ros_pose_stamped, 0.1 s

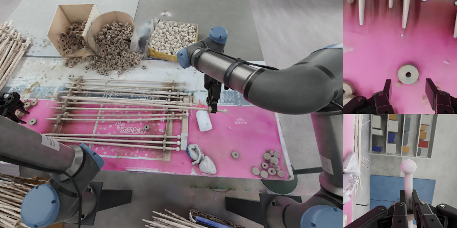R 376 -128 169, -100 1 0, 0 -12 99, 10. L 346 782 54, 0 1 -100, -99 -13 0, 48. Camera 71 4 748, 43 6 -90, 7 -100 -4
right_pose: {position: {x: 0.3756, y: -0.1275, z: 0.1692}, orientation: {x: 0.527, y: -0.472, z: -0.530, w: 0.467}}
right_gripper: {position: 0.0100}
left_pose: {position: {x: 0.3462, y: 0.7816, z: 0.0543}, orientation: {x: -0.752, y: 0.659, z: 0.003, w: 0.001}}
left_gripper: {position: 0.0478}

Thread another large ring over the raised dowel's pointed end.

right_pose: {position: {x: 0.3756, y: -0.1274, z: 0.1694}, orientation: {x: 0.527, y: -0.472, z: -0.530, w: 0.467}}
right_gripper: {position: 0.0001}
left_pose: {position: {x: 0.3445, y: 0.7808, z: 0.0333}, orientation: {x: -0.751, y: 0.660, z: 0.003, w: 0.000}}
left_gripper: {position: 0.0480}
